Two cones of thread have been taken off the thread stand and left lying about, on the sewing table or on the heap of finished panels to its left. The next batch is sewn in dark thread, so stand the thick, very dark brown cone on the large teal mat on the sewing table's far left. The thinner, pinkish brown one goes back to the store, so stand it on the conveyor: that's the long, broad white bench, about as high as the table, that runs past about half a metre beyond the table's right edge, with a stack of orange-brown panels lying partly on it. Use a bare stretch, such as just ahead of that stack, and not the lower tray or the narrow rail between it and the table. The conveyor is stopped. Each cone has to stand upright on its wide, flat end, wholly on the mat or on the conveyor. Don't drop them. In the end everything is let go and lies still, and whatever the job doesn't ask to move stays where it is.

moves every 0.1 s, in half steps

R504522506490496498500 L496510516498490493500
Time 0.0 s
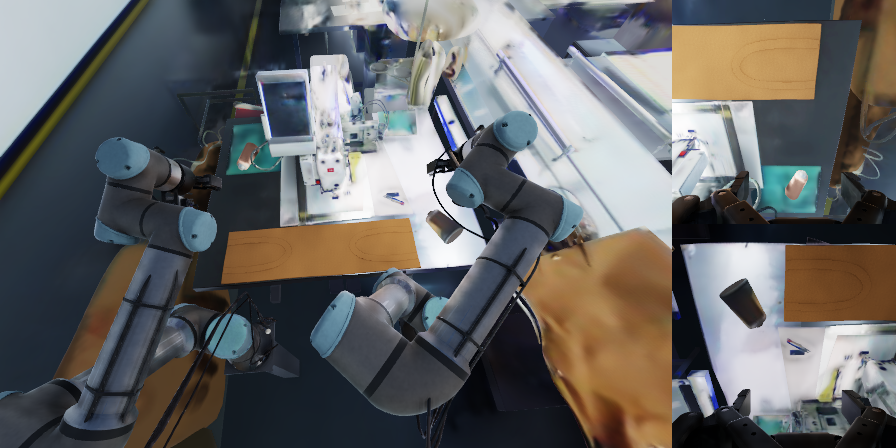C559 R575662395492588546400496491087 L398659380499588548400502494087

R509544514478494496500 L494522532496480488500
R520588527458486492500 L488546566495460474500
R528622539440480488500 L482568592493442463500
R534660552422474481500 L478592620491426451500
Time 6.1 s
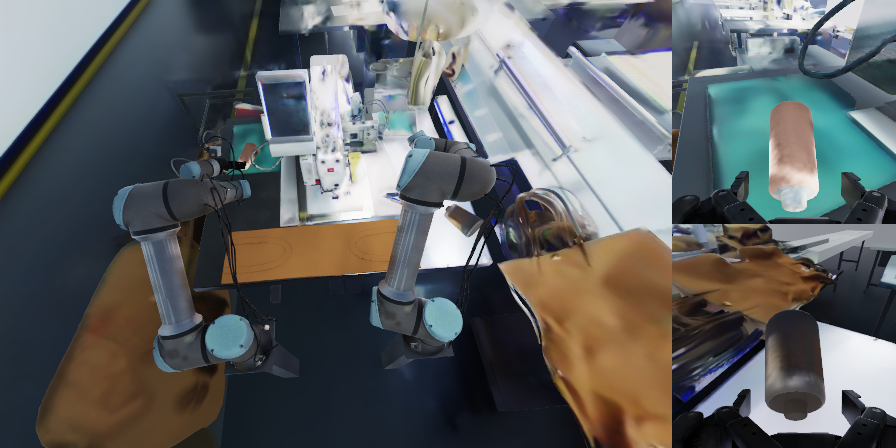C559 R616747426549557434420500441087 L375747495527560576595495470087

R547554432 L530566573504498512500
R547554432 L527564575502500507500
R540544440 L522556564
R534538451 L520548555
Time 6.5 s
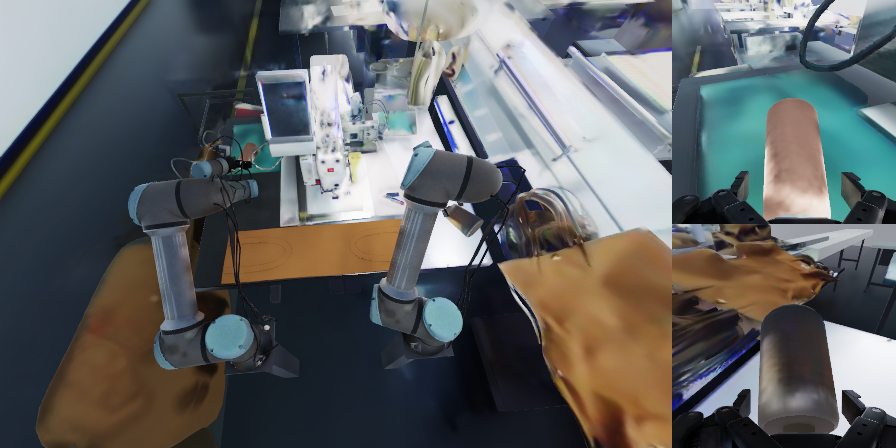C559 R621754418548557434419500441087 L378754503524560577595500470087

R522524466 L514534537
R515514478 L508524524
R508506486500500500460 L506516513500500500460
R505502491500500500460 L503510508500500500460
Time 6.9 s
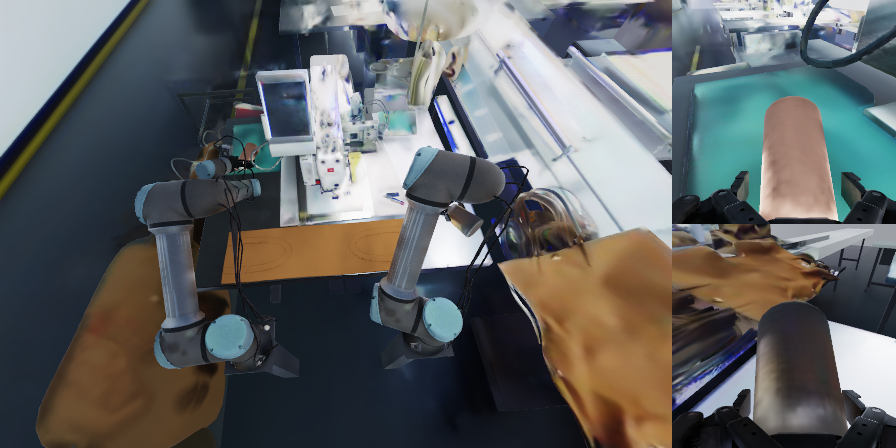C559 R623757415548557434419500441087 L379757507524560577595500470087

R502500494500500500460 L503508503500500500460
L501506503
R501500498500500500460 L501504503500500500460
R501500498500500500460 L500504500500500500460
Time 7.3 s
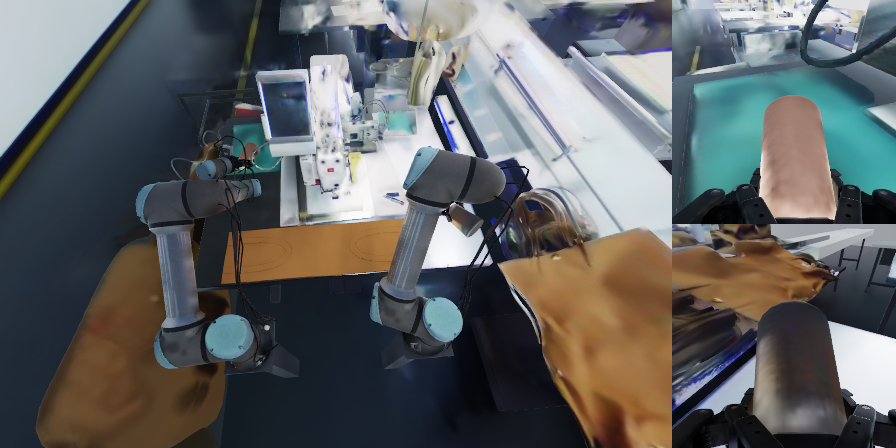C559 R624757414548557434419500441078 L379757507524559577595500470062

R500478500500500500460 L500504500500500500460
R500456500 L501504498500500500460
R484424498504502500490 L501482498
R470398499510504497490 L501462498
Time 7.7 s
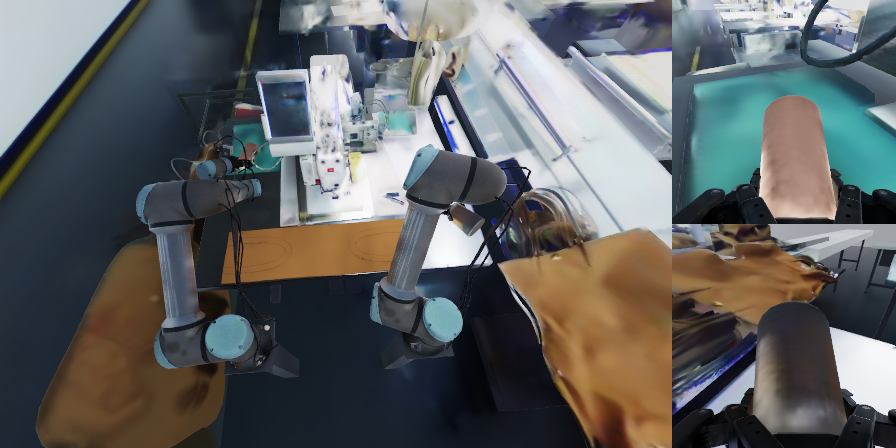C559 R623752414548557434419500441078 L379757508524559577595500470062

R415392493528510494490 L503432486498500495490
R365394489546518492490 L504402472500500489490
R318408482564524490490 L516402418490500470490
R288422478575528490490 L525410368479500453490
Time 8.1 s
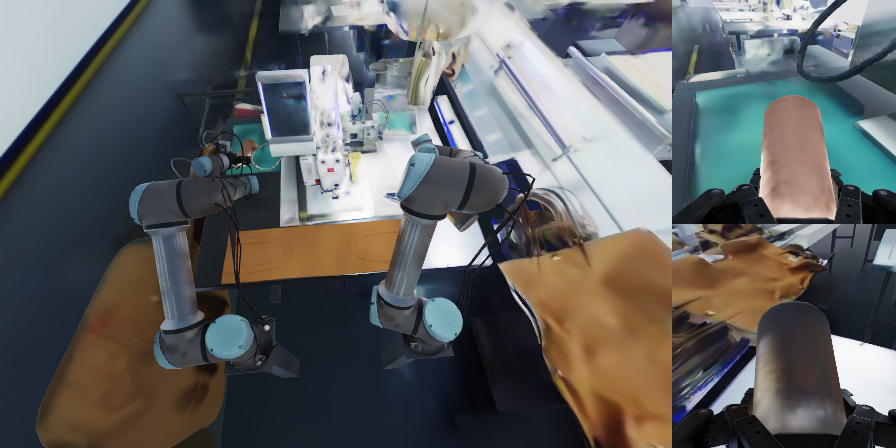C559 R609740413546566441416512447078 L380748504527559576595495470062

R271436476582530493490 L538426324464496443490
R261444475586530494490 L549440294448492439490
R257450473589532498490 L557452278437486441490
R256454471592532499490 L565458270426482446490
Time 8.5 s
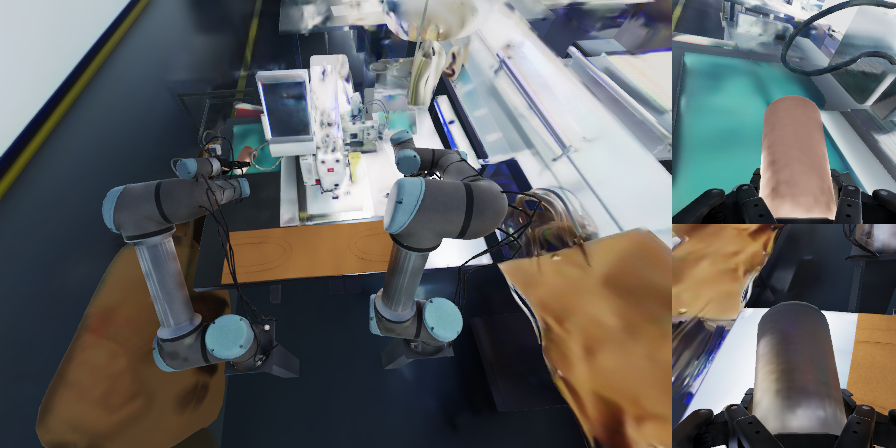C559 R581733410543582462411531466078 L385741481540565565591467477062

R254456470593532504490 L571462266421478450490
R255456468594532506490 L574466263417474453490
R253458467596532511490 L580464265413470458490
R254458466599532515490 L588464266410468461490
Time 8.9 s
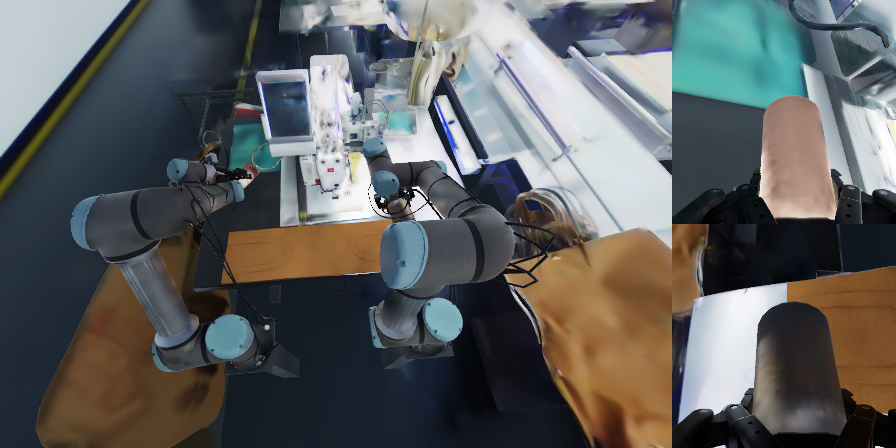C559 R552727407539592492408538493078 L394737454549575545583445501062

R253458463602530520490 L598460272405464468490
R254458461604530525490 L607456278402460471490
R257462458604528531490 L617452290397456478490
R259466457605526538490 L624450299395454483490
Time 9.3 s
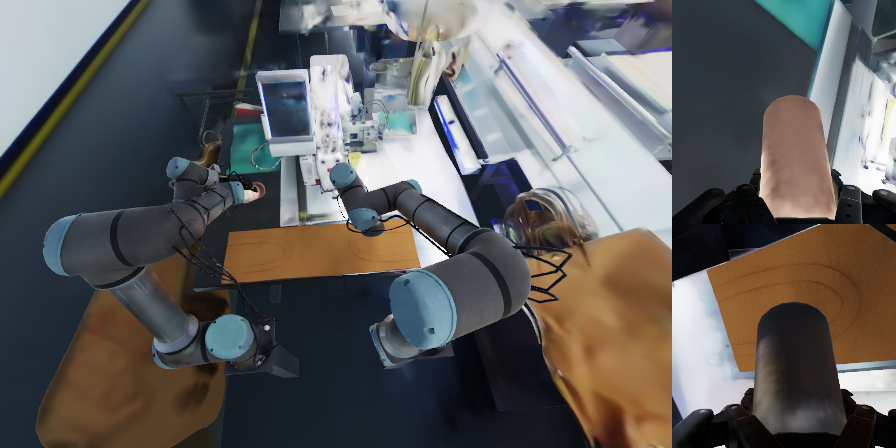C559 R522723403532590528406528519078 L407732427554582521573443538062

R288488459595522538490 L633450311393452489490
R317510462582518538490 L636448319391450493490
R375536469556512528490 L636454329392450497490
R422554479534508517490 L633458337393450500490
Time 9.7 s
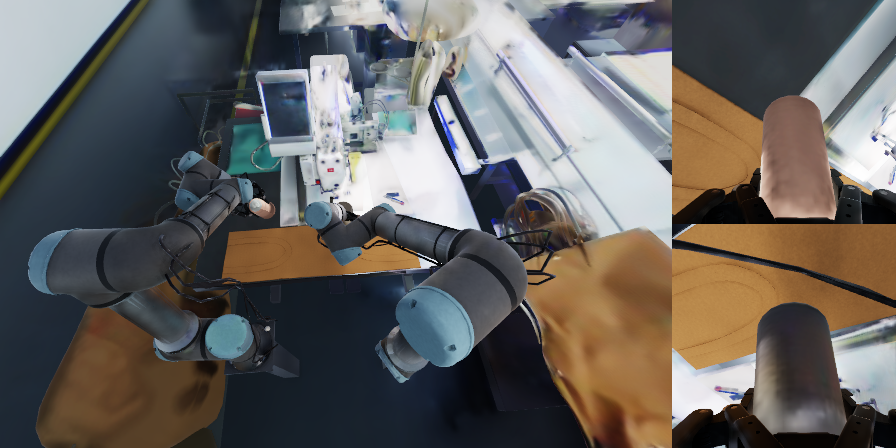C559 R500723399523580556406505532078 L423726406556583494559465573062

R460548487518504509490 L619482357405456502490
R481536493509502504490 L605504377417462505490
R491522496 L572528414443474504490
R496510499 L544548446465484502490
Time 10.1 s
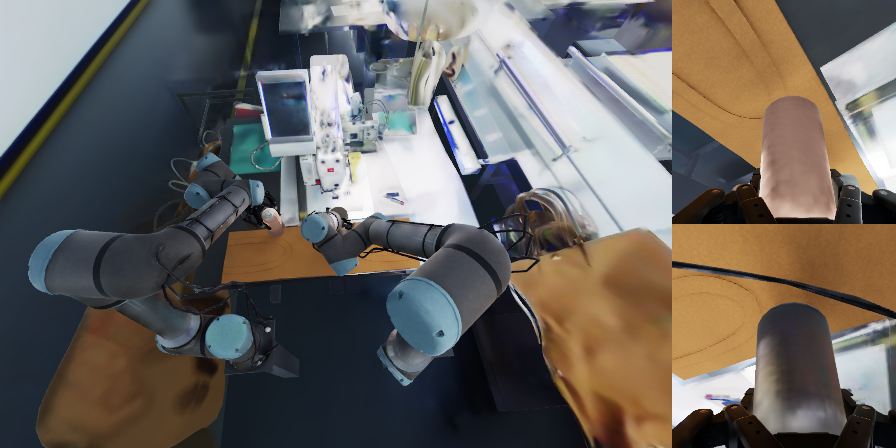C559 R496728398522577560406500534078 L436726391557578475546495589062

R498506499 L522542470482492502490
L510532485491496501490
L505518493
L501510496
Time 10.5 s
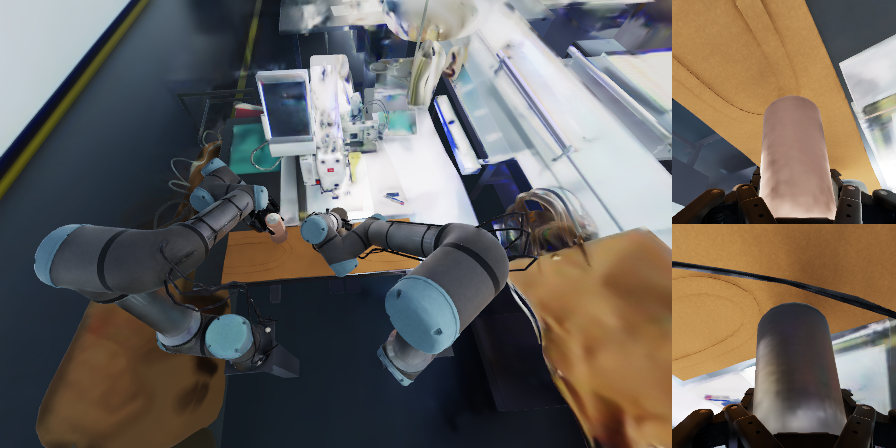C559 R496729398522577561406500534078 L438730389557577472544500590062

L501504496
hold
hold
hold
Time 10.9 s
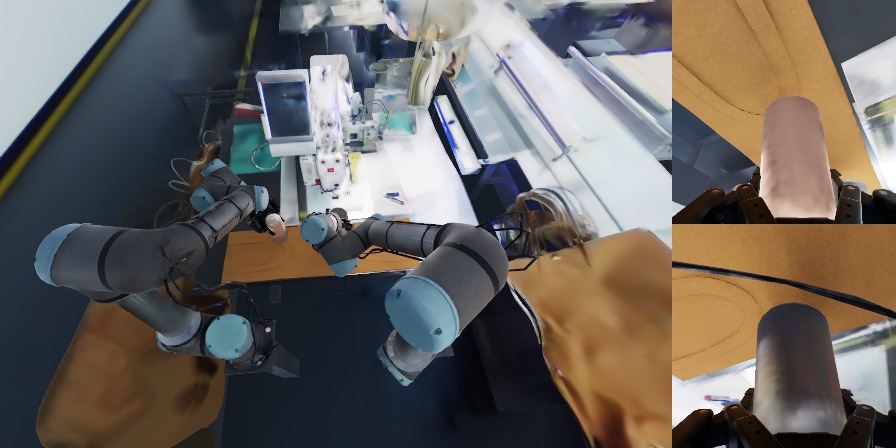C559 R496729398522576561406500534078 L438731389557577472543500590062

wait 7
R498514499 L500516500
R498532499 L500534500
R498546499 L500548500
R501558498 L500556500
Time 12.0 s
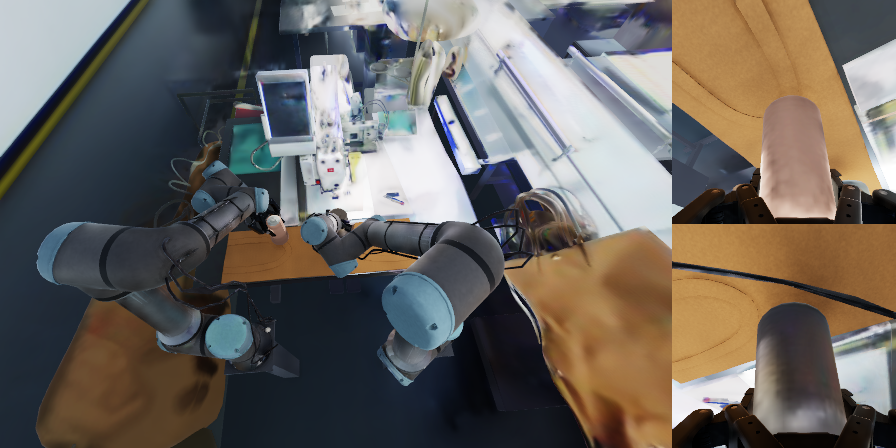C559 R496731398522576561406500534078 L438734388558577472543500590062

R501556498 L500554500
R501550498 L500550500
R501542498 L500542500
R501536498 L501534498
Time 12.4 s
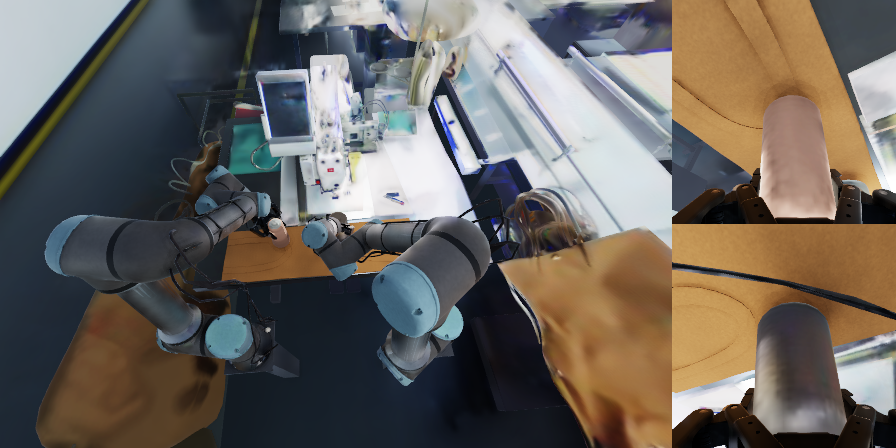C559 R496737398522576561406500534078 L438739388558577472543500590062

R501526498 L501524498
R501518498 L501516498
R501512496498500499514 L500512500500500500526
R501510496498500499510 L500508500500500500526
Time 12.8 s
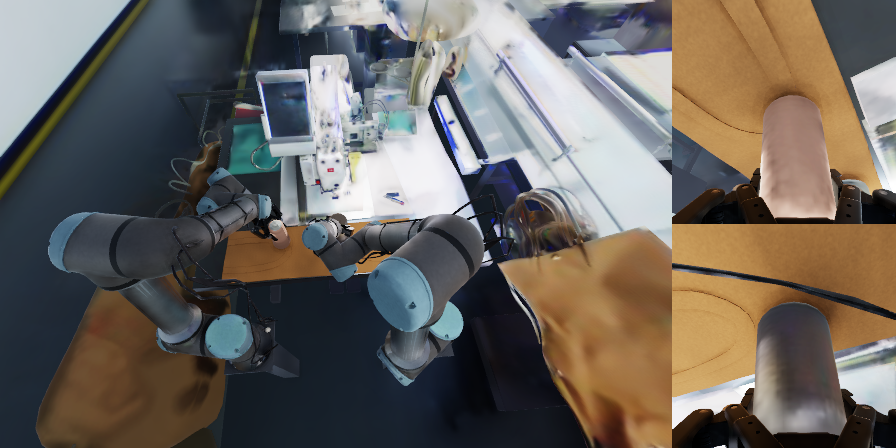C559 R496739398522577561406500534078 L438741388558577472543500590062

R501506498498500499510 L500506500500500500526
R501504498500500500510 L500502500500500500526
R497484486500500500508 L490486505500500500524
R493466474 L479470511498500499507
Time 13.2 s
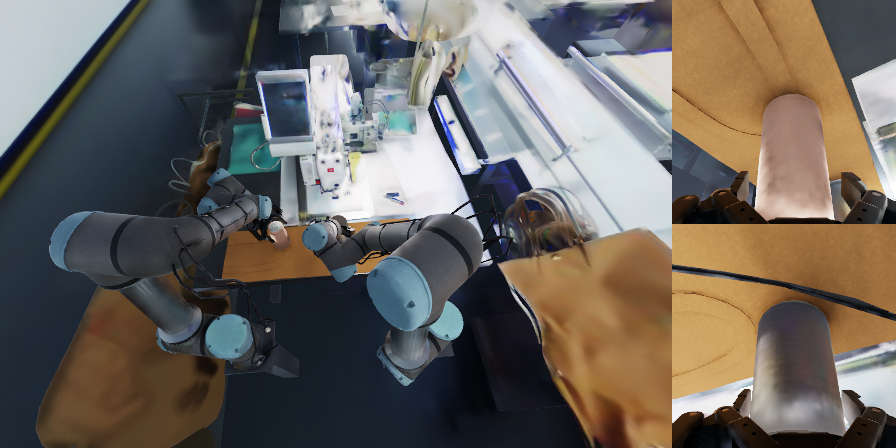C559 R496740398522577560406500534087 L438742388558577472543500590087

R484436451 L459444518
R478408434 L442422527
R437394414497488501500 L413398537501490498500
R399390399497474501500 L388380545500480496500
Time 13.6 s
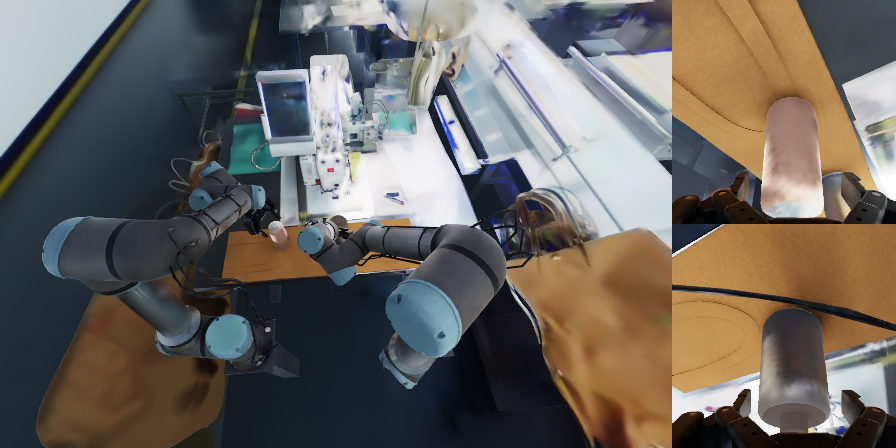C559 R492731390521577560405501533087 L432734391558576472542501591087

R349410408493452502500 L362378548498462493500
R309432422490436503500 L345380547498448489500
R283460447490424503500 L347394542498442489500
R267482466490420503500 L355408538498440489500
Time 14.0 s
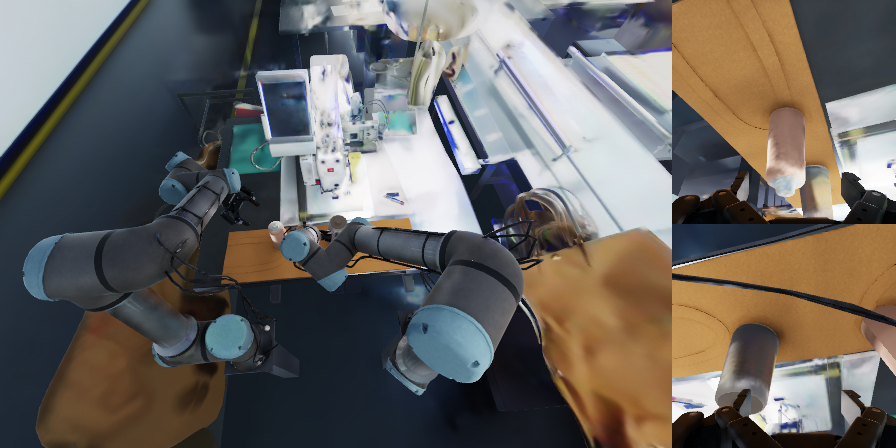C559 R472723380506580560400501509087 L414721397565574483525500597087

R280502488490426503500 L377426530500448489500
R295514503493434502500 L399440523499456491500
R333518511494446500500 L432458517500470494500
R366518515496458499500 L458472510500482496500
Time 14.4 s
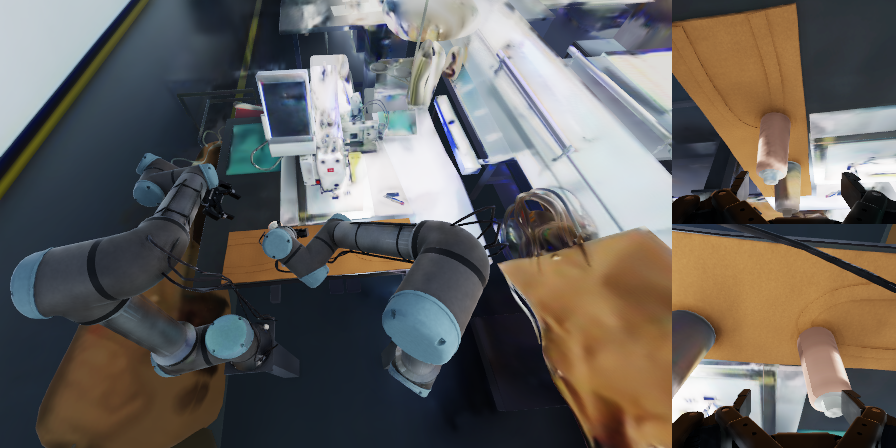C559 R447724380489582557402500481087 L402714400570571495506500600087

R410512512498472499500 L476482506501490498500
R443506508500484500500 L489488502
R468502505500492500500 L493492502
R483498504 L496494500
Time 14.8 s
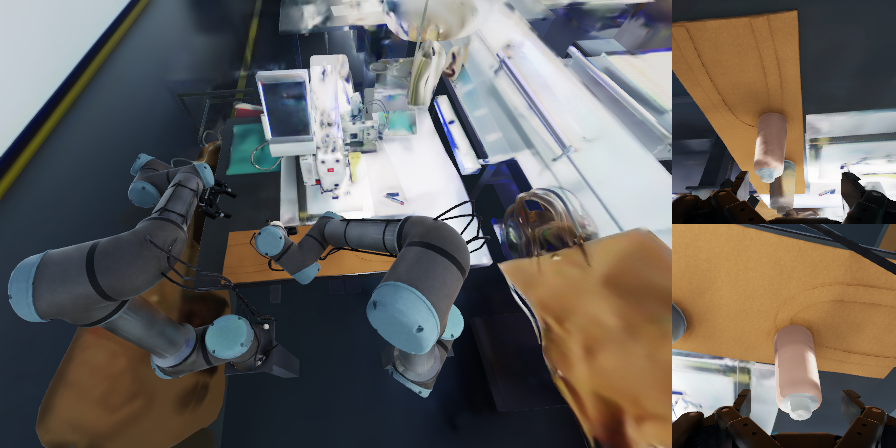C559 R439726381484582555404500473087 L400712401571571498503500600087

R492496503 L497494501
R495496502 L500496500
R497496501
hold
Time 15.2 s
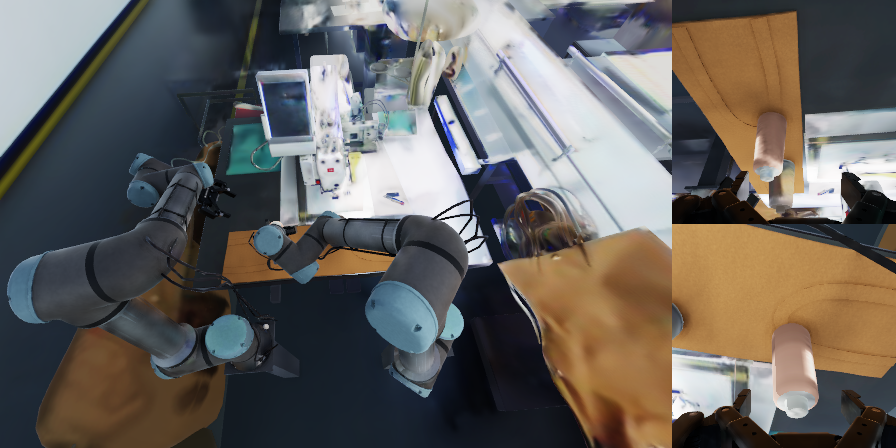C559 R438725381484582555404500472087 L399712401571571498503500600087

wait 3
R496516511
R491532522
R486560542
R483582556
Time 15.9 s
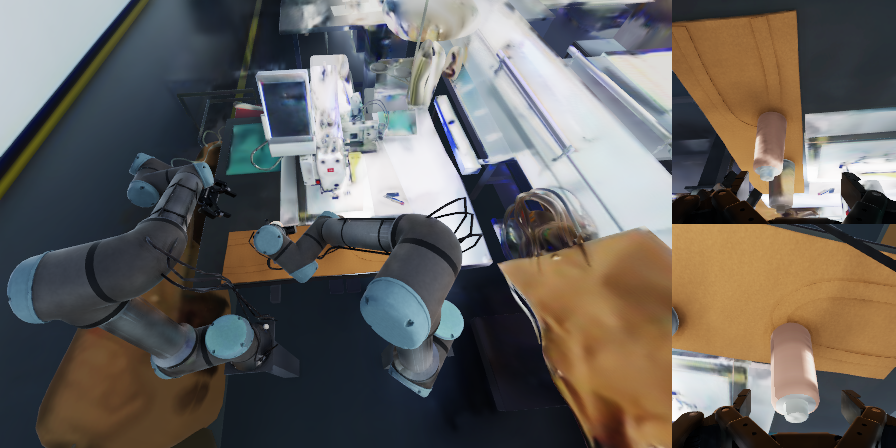C559 R437729383484582555404500472087 L400712401571571498503500600087

R482586559
R482586557
R485574550
R488562543
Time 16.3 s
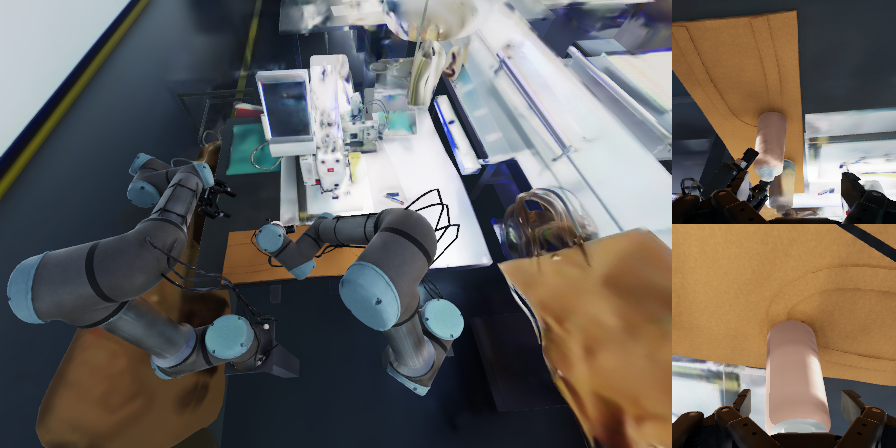C559 R435739390484582555404500472087 L400712401571571498503500600087

R493544529
R495528519
R498516510500500500460
R500508506500500500460
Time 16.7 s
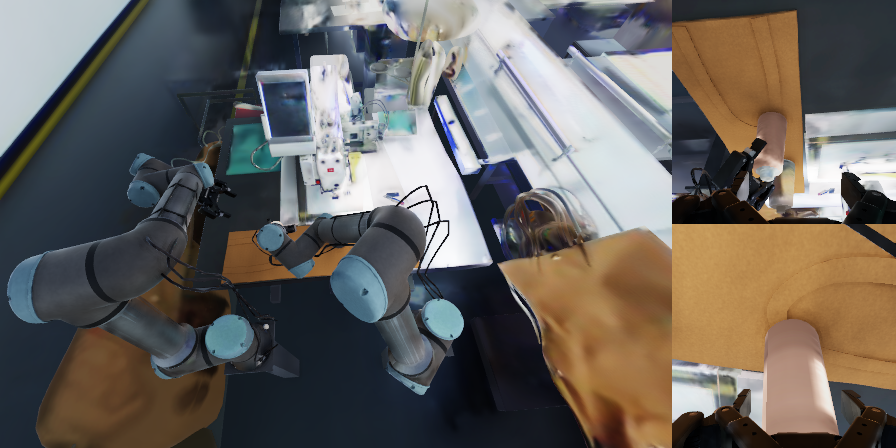C559 R434743393484582555404500472087 L400712401571571498503500600087

R501504503500500500460
hold
R499502502500500500460
R500502500500500500460
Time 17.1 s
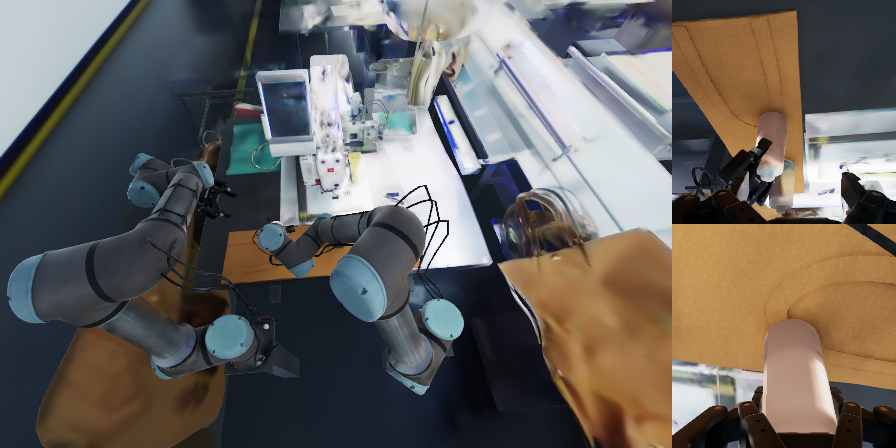C559 R434743393484582555404500472062 L400712401571571498503500600087

R500502500500500500460
R500500500500500500460
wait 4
R500480500
R500458500
R516414508503502499490
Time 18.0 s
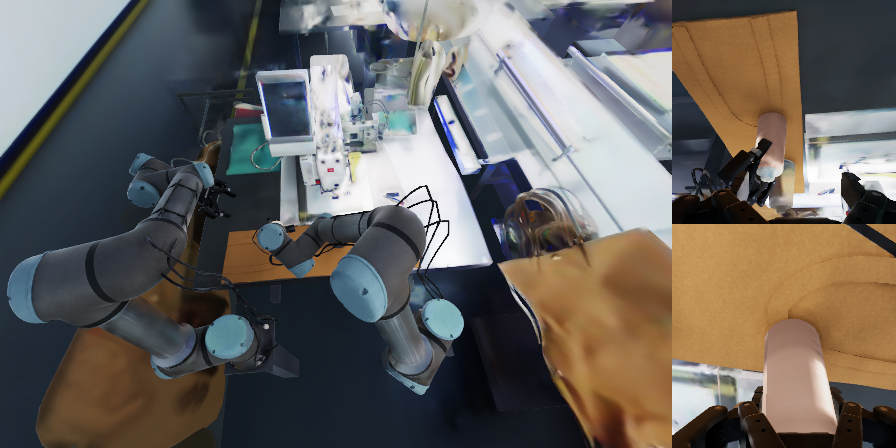C559 R434743393484582555404500472062 L400712401571571498503500600087

R531374519505506498490
R581342546512518492490 L522502500
R625322570518528486490 L543506499
R666318585522536483490 L587514497498502499500
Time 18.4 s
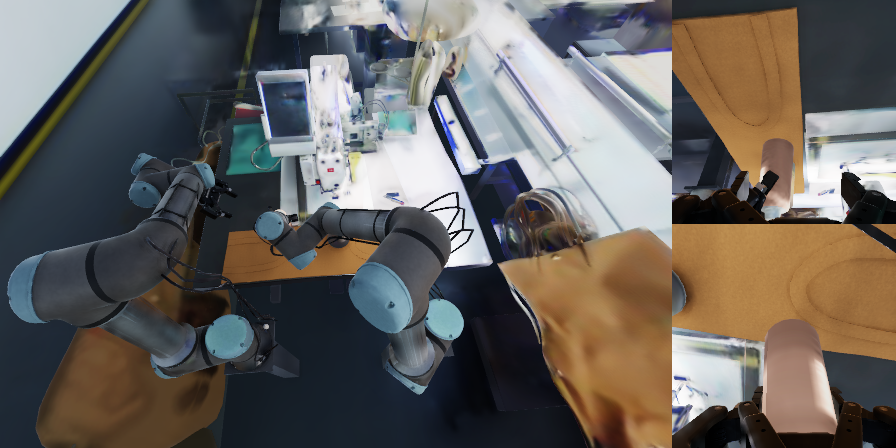C559 R440728396489581557403503476062 L401712401571571498503500600087

R693318593523542479490 L622520493496504499500
R717328592523546479490 L663528490
R736340588521548478490 L691532488
R754368574516550476490 L712534485496504499500
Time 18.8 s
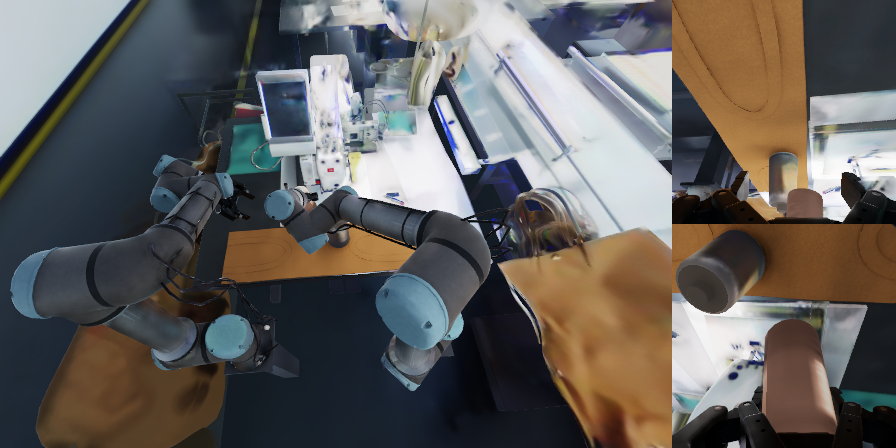C559 R467705409509575566401515497062 L419715400571570496504501600087

R771396559510552474490 L723536483
R783430544504554474490 L728536480
R791454535500554472490 L730536477
R795478530497554475490 L726534475500500500500
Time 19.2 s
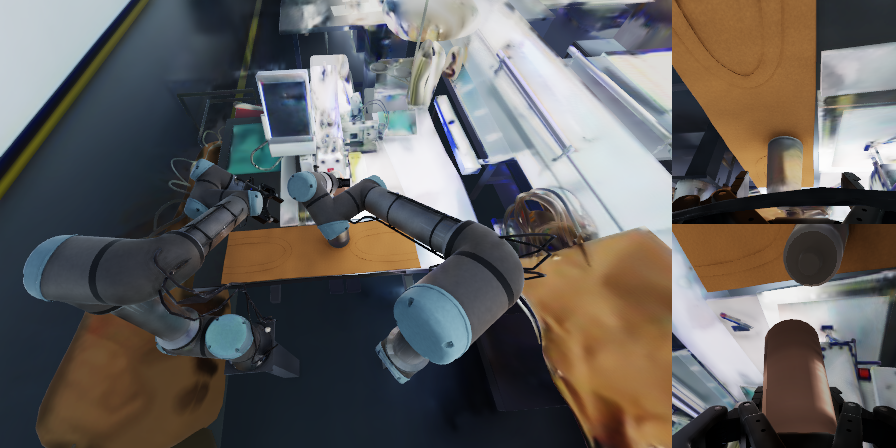C559 R496695415529571564404524516062 L443719399571570495505502600087

R798494529497556475490 L722532474502498501500
R798506529495556479490 L702530477
R798512529495556481490 L682528478504496501500
R796518526494554483490 L647522479
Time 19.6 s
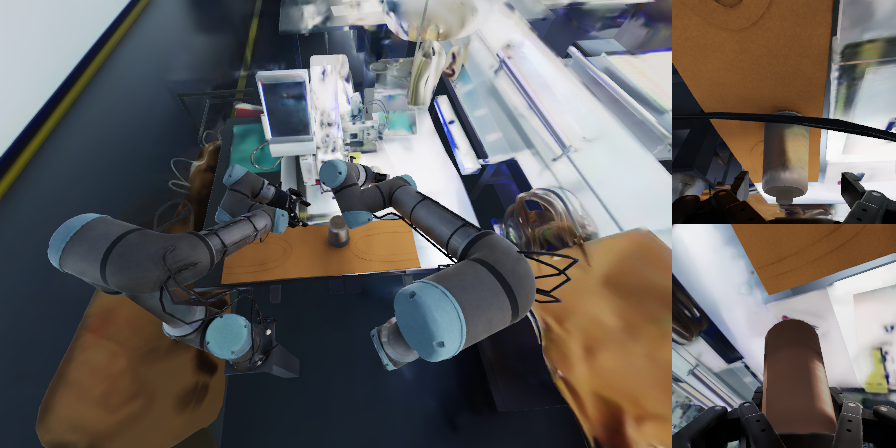C559 R532695420549569553413534537062 L469723397571571496504502600087

R796520526493554484490 L620518482
R796520526492552486490 L580512486
R797522524492552488490 L550508491
R795524523492552493490 L527504496
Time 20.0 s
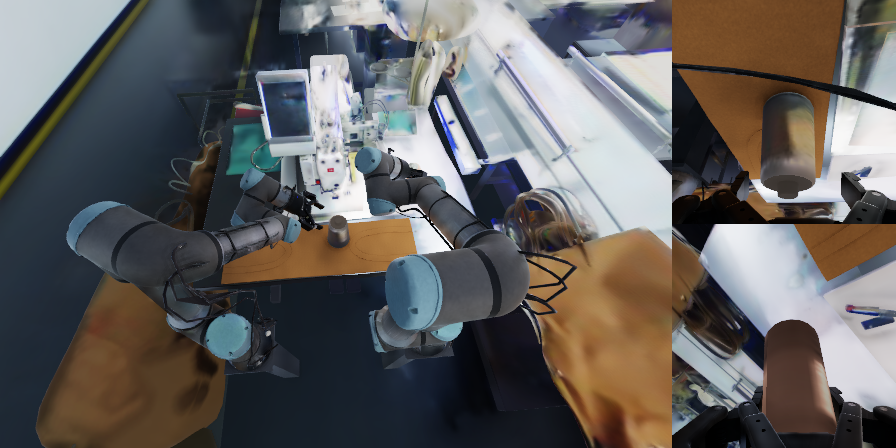C559 R572698424565566536428541556062 L482725395570571497503500600087

R796524521491550495490 L512502496
R797524520493548497490 L505502498
R796522521494546500490
R797522520495544502490
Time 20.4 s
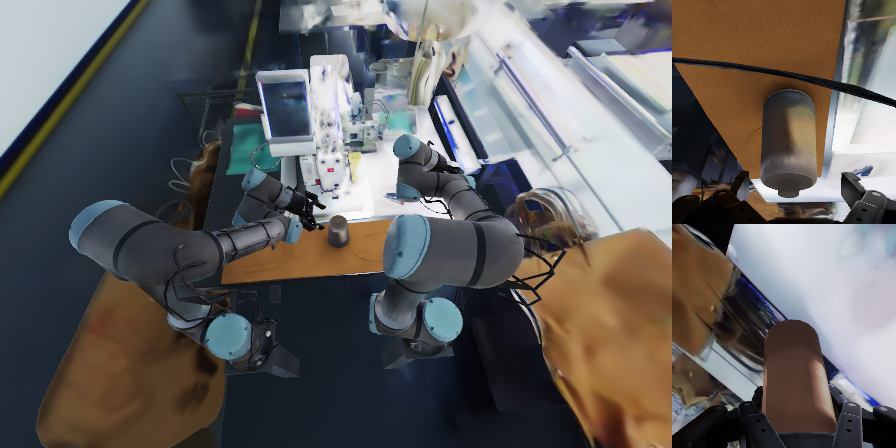C559 R607701427572566520441544568062 L484725395570571497503500600087

R796520517496544505490
R796520515500542506490
R796520515501540509490
R797522513503538510490
